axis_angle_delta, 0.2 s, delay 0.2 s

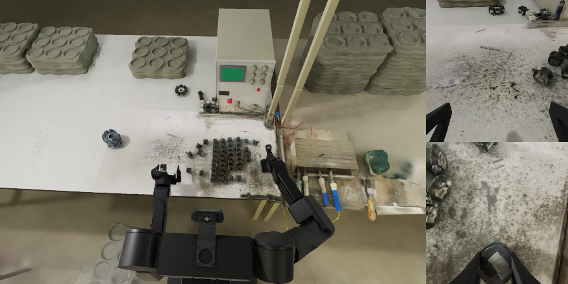R 513 -284 42, 52 12 -84, 22 -97 0, 27. L 453 233 93, 95 1 -32, 0 -100 -2, 99. Camera -95 -35 1268, 51 3 -86, 3 -100 -1

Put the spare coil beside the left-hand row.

right position: -0.1 -0.4 3.8; rotation: 0.14 -0.97 0.19 2.2; gripper: 1.2
